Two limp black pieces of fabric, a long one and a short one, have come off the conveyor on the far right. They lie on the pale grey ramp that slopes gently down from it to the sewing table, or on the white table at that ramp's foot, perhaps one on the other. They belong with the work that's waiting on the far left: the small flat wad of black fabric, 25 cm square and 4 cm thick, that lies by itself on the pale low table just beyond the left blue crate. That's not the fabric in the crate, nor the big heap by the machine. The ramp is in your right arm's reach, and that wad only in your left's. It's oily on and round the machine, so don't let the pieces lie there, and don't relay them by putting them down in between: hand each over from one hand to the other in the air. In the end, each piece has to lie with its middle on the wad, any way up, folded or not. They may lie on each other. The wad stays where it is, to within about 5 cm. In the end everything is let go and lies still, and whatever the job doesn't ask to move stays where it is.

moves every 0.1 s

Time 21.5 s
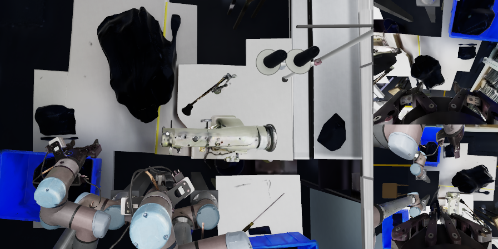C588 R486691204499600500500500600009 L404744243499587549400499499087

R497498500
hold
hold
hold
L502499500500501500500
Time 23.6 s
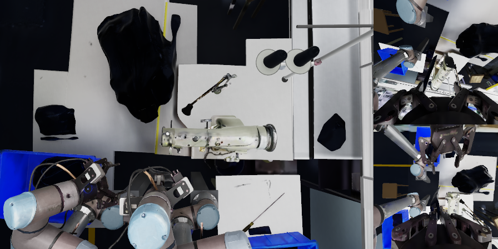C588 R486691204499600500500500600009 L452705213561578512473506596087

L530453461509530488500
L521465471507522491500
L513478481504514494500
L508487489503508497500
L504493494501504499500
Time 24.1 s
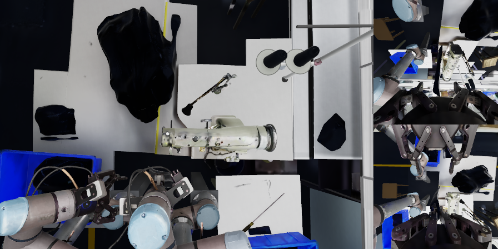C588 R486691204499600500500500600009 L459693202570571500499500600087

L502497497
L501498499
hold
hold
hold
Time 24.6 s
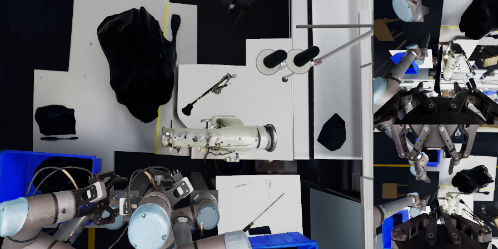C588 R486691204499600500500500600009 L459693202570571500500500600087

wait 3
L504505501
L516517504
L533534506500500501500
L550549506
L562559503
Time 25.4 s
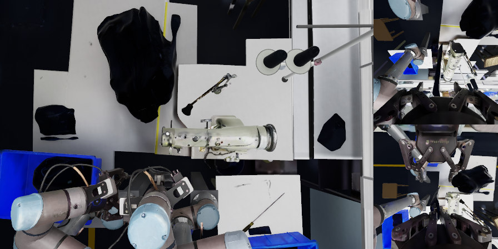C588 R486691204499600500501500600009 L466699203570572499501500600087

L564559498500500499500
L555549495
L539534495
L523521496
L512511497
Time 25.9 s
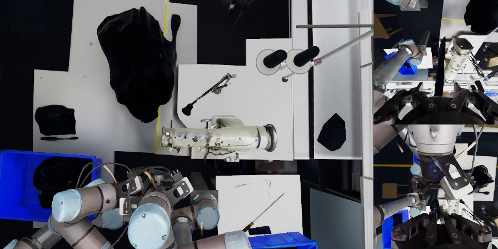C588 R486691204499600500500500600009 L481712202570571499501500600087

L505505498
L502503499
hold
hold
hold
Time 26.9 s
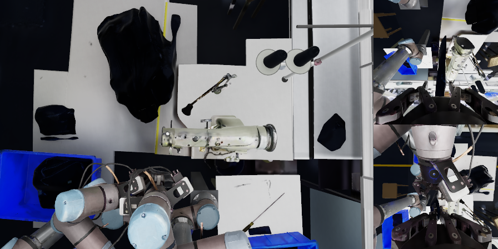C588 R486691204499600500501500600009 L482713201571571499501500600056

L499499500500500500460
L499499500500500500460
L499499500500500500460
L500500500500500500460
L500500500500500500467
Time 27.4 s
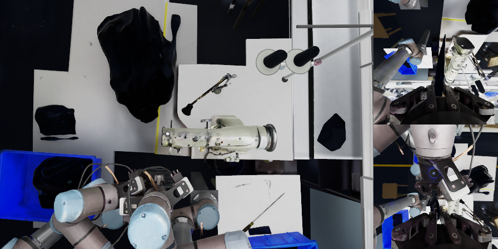C588 R486691204499600500501500600009 L481713201571571499501500600023

L500501501500500500476
L500501501500500500478
L500501500500500500478
L500501500500500500478
hold
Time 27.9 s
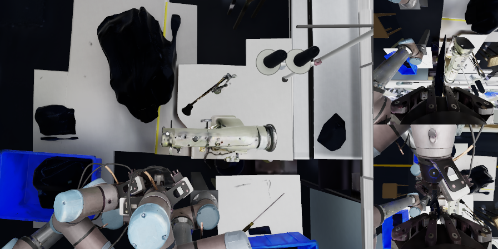C588 R486691204499600500500500600009 L481713201571571499501500600021

hold
hold
hold
hold
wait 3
L500500500500500500540
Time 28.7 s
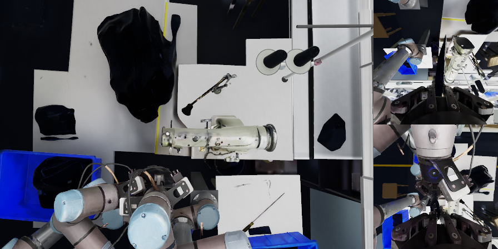C588 R486691204499600500500500600009 L481713202571571499501500600021

L500500500500500500540
R500500500500497500492 L502501500500500500540
R500500500500494500492 L503503501500499500540
R500500500500491500492 L504504501500499500540
R500500500500490500492 L505504501500499500526
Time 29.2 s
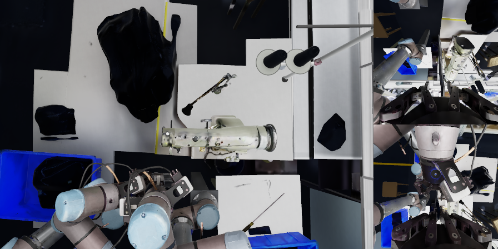C588 R486691204500600500497500600009 L482714202571571500500500600058

R500500500500490500492 L505504501500500500510
R500500500500490500492 L505503501500500500505
R500500500500492500492 L503502501
R499500500500493500492 L503502501
R499500500500493500492 L503503501
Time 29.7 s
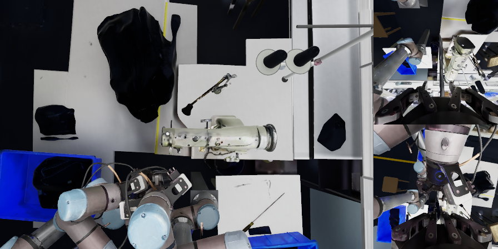C588 R486691204500600500488500599009 L483715202571571500500500600065

R499500500500494500492 L504503501
R499500500500493500492 L504503501
R499500500500493500492 L504503501
R500500500500493500492 L504503501
R500500500500493500492 L504503501
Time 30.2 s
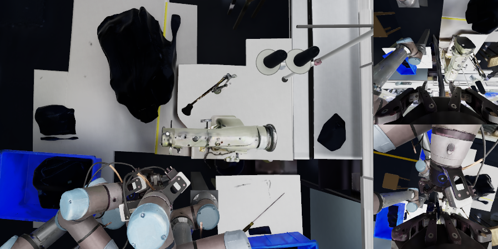C588 R486691204500600500480500598009 L484716202571571500500500600065

R500500500500494501492 L503503501
R500500500500494501492 L503502501
R499500500500494501492 L503502501
R499500500500495500492 L503502501
R499500500500492500492 L502501501
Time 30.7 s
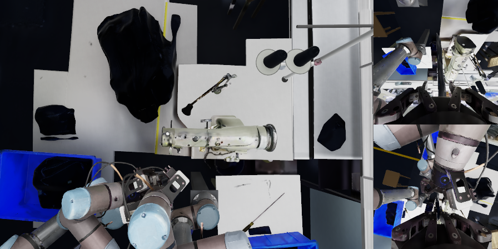C588 R486691205500600500475500597009 L485716202571571500500500600065

R499500500500490500492
R499500500500491500492 L501500500500500500460
R499500500500493500492 L501500500500500500460
R499500500500496500492 L501499500500500500460
hold
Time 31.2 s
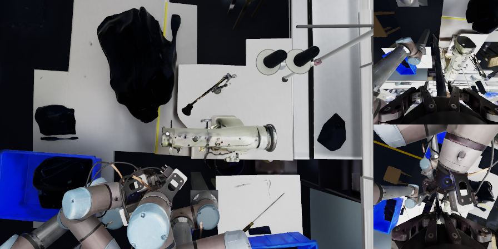C588 R486691205500600500467500594009 L485716202571571500500500600049

L500499500500500500460
L500499500500500500460
L500499500500500500473
L500499500500500500475
L500499500500500500478
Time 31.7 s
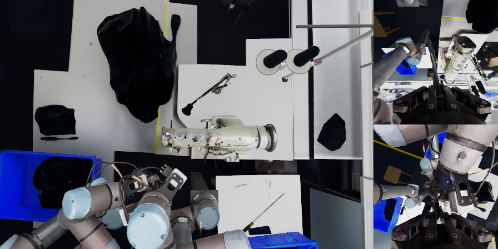C588 R486691205500600500466500594009 L485716202571571500500500600014

L500499500500500500486
L500500500500500500488
L500500500500500500488
L500500500500500500489
hold
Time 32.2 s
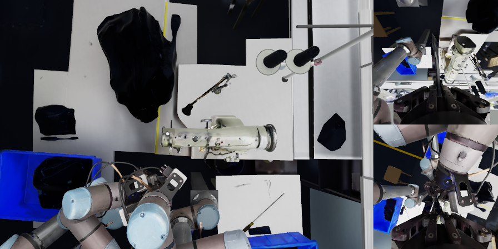C588 R486691205500600500466500594009 L485716202571571500500500600011

hold
hold
hold
hold
hold
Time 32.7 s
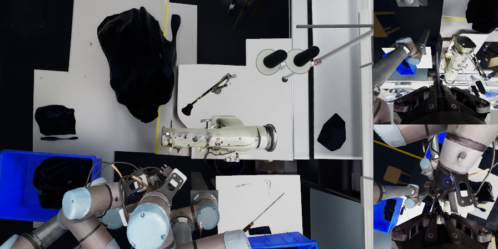C588 R486691205500600500466500594009 L485716202571571500500500600011

hold
hold
hold
hold
hold
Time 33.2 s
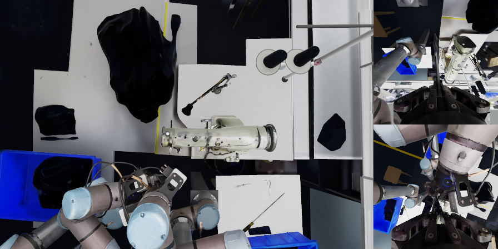C588 R486691205500600500466500594009 L485716202571571500500500600011

hold
hold
hold
hold
hold
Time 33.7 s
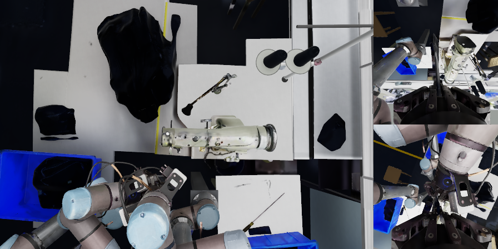C588 R486691205500600500466500594009 L485716202571571500500500600011

hold
hold
hold
hold
R501500500500500500535
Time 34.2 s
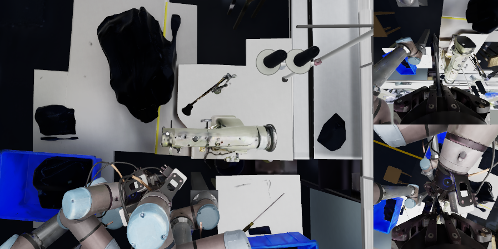C588 R486691205500600500466500594009 L485716202571571500500500600011

R501499500500500500535
R500495500500500500535
R500490500500500500535
R500490500500500500532
R500493501500500500517
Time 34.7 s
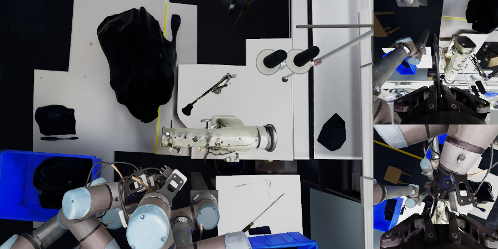C588 R486689204500600500466500594042 L485716202571571500500500600011

R500495501
R500498501
hold
hold
L500503506500499500490
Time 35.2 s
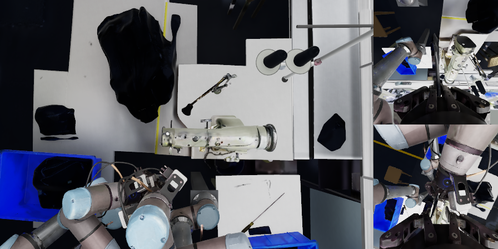C588 R486688204500600500466500594044 L485716203571571500500500600011

L500510522500494502490
L499522549499488504490
L493538581498480506490
L481556613497472508490
L481548597497476507490
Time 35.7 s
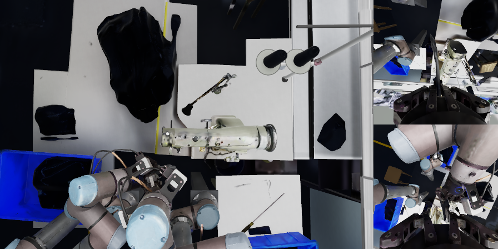C588 R486688204500600500466500594044 L485722216568573507489501599011

L462564617496470508490
L467549587497477506490
L443568609495470508490
L452554583496477506490
L422577605494469508490
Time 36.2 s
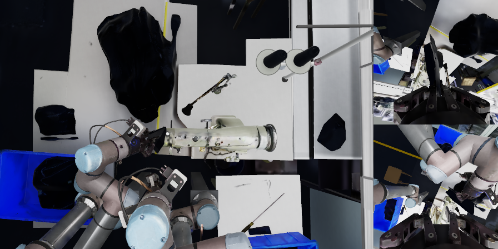C588 R486688205500600500466500594044 L474741250556579523459502591011

L435562580495476506490
L399587597493468508490
L417569572495475506490
L378594581493467507490
L402574559495475505490
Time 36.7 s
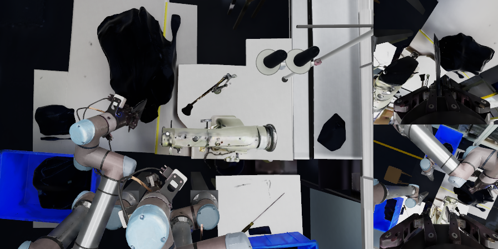C588 R486688205500600500466500594044 L449764277542585533434503575011

L424555541496481504490
L391577542494475505490
L414560530495480504490
L368591530492471506490
L393573521494477504490
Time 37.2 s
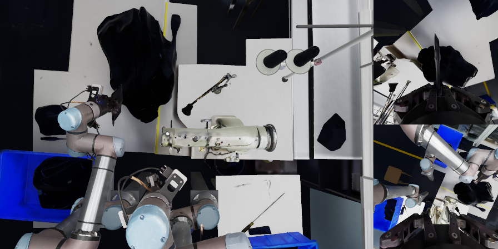C588 R486688204500600500466500594044 L424782290530588537419503559011

L357597511491470505490
L389576504493477504490
L362594490492471504490
L395572488494478503490
L376587473492474503490
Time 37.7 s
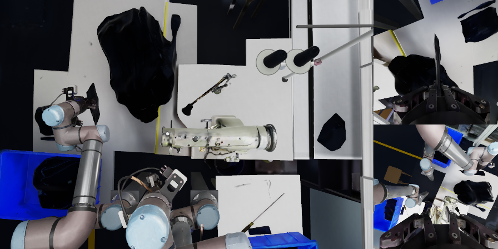C588 R486688204500600500466500594044 L383810294514592536405502532011

L407565476494480502490
L395576463493477503490
L422557469495483502490
L417562460494481502490
L423559458494483502490
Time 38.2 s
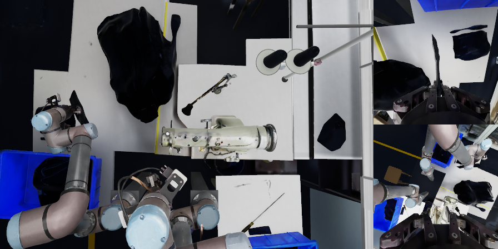C588 R486688204500600500466500594044 L355830286505595532401501512011

L435550462495485501490
L453536472497489501490
L471523482498493500490
L485512490499496500490
L493506495
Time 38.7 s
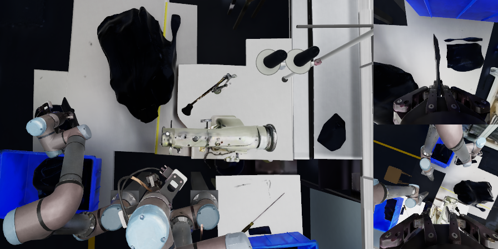C588 R486688204500600500466500594044 L341841278500596529400500501011

L497503497
L498502499
hold
hold
hold
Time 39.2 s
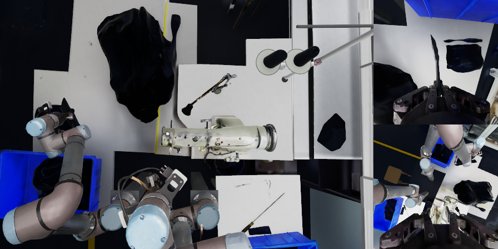C588 R486688204500600500466500594044 L340841278500596529400500500011

hold
hold
hold
hold
L498500502
L489505506499502498490
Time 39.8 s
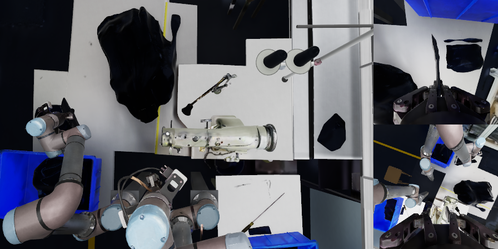C588 R486688204500600500466500594044 L340841278500596529400500500011

L477513511497503495490
L461522515495505492490
L444532518494506488490
L429541518494507485490
L416549514495507482490
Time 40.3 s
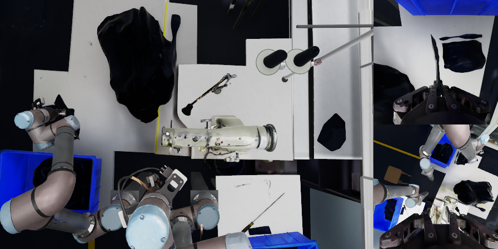C588 R486688204500600500466500594044 L328848283510597523401509505011

L407555508497507480490
L401559499499506478490
L401561489502505478490
L404562480504504478490
L412558474506503479490
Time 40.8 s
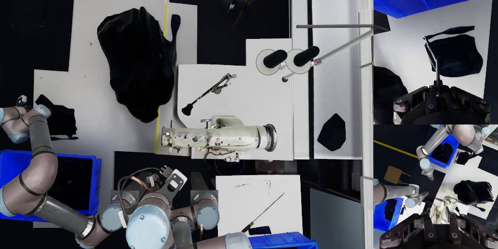C588 R486688204500600500466500594044 L299865285532593520405530511011

L423553471506502481490
L437544471506501485490
L454533476505500489490
L471521483504500493490
L484513489502500496490
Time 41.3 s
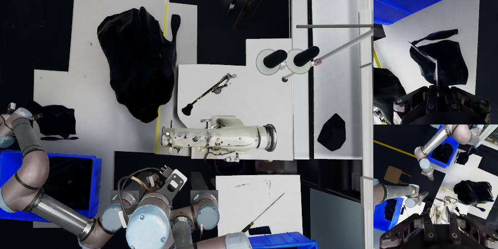C588 R486688204500600500466500594044 L281877278545586524411543513011

L492507494
L497504497
L499502498
hold
hold
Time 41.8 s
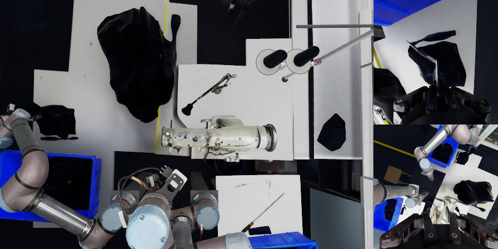C588 R486688204500600500466500594044 L280878277547585525411544514011

L500500499500500499540
L500500500500500500540
L500500500500500500540
L500500500500500500540
L497494498500500500540
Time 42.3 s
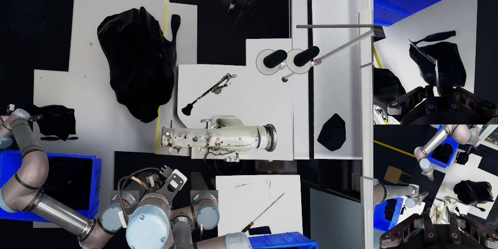C588 R486688204500600500466500594044 L280879277547585525412545514038

L493488496500500500540
L487476492500500500533
L481465490500500500529
L475453487501500500527
L471445484501499500518
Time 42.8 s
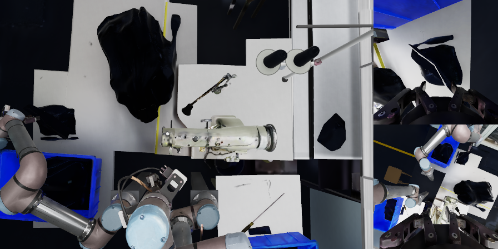C588 R486688204500600500466500594044 L276872275547584525412545514077

L470443483501499500505
L470443483
L474450485
L478457488
L485469491
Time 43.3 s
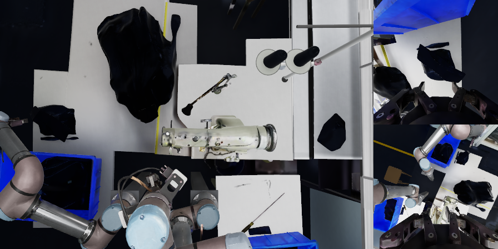C588 R486688204500600500466500594044 L268858270548584525412546513079

L490479495
L494487497
L497492499
L498494500
L499495500
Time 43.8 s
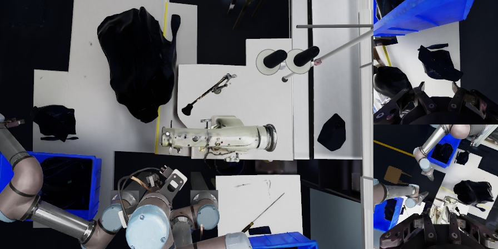C588 R486688204500600500466500594044 L266855269548584526412546513079

L499496500
L499497500
hold
hold
hold
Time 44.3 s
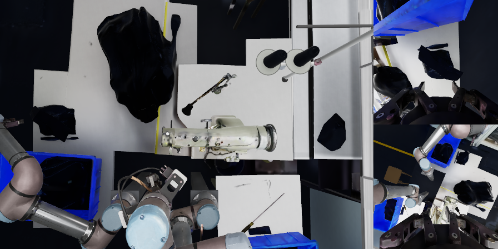C588 R486688204500600500466500594044 L266853269547584526412545513079

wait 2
R501501504
R506503516501501500500
R514508534503502501500
R526514555504503500500
R542520577506504500500
R561526594508506499500
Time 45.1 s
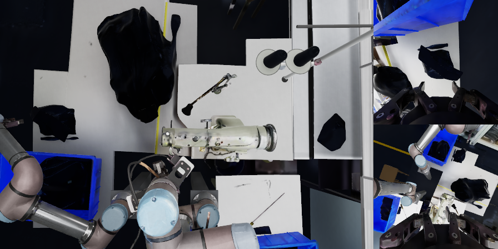C588 R492691216500600503468497595044 L266853269547584526412545513079

R584533607509507498500
R572528584507506498500
R593532586508506497500
R616538584508507495500
R598531565507506495500
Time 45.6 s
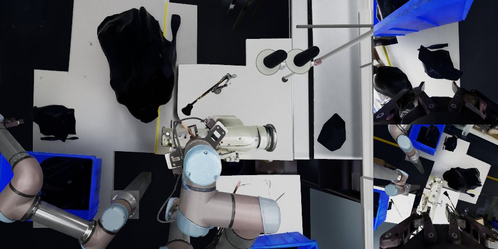C588 R518700243503599511475490596044 L266853269547584526412545513079

R624538564507507493500
R595528543505505495500
R623536540505506493500
R595528527504505494500
R626537522504506492500
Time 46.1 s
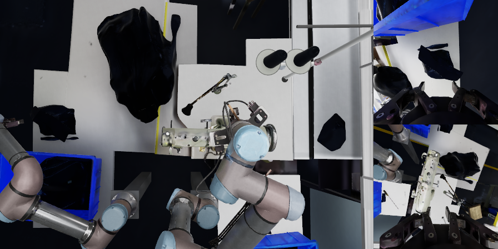C588 R551710257510598517480486597044 L266854269547584526412545513079

R598529513503505493500
R629537504503507491500
R600529499502505493500
R627537487502507491500
R597529486501505493500
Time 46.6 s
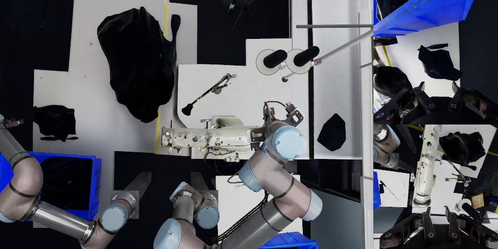C588 R585720257519596519484484598044 L266854269547584526412545513079

R620536472501507491500
R635542455500508489500
R611535459499506491500
R618539444498507490500
R614539434497507490500
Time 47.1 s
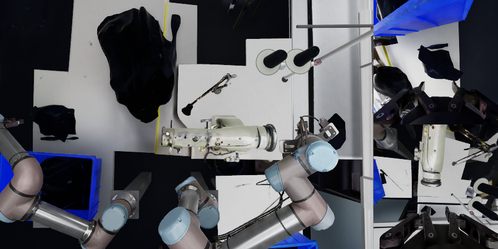C588 R620731245530594516490486598044 L266854269547584526412545513079

R588531445497506492500
R585531438497506492500
R575529437497506492500
R566526440497505493500
R551521450497504495500
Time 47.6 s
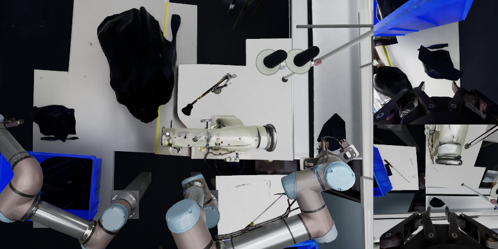C588 R643739228538592512495489599044 L266854269547584526412545513079

R533515465498503496500
R519509479498502498500
R509505488
R504503494
R502502497
